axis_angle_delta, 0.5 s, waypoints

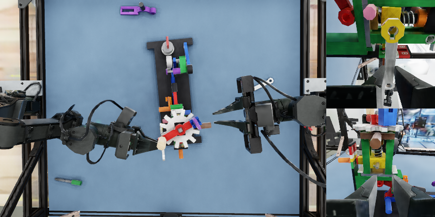R -31 -121 165, -13 98 -11, 99 14 2, 18. L -107 34 148, -19 -98 -1, 1 -1 100, 11. Camera 4 2 697, -2 3 -100, 0 -100 -3

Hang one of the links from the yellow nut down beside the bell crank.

right gripper: 1.7
left position: 0.1 -0.9 0.0; rotation: -0.27 -0.12 0.96 0.2; gripper: 0.0
